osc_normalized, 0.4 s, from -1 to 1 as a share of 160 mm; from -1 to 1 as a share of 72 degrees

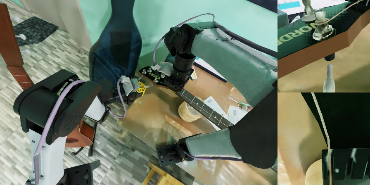R 240 -243 115, -15 -13 -98, 64 -77 0, 1. L 289 -129 58, 15 -99 -5, -99 -15 -2, 7. Camera 60 -3 564, 38 -18 -91, -21 -97 10

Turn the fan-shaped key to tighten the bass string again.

[0.000, 0.000, 0.000, 0.000, -0.002, 0.000, 1.00, -0.001, -0.002, 0.001, 0.091, -0.586, -0.028, 0.94]
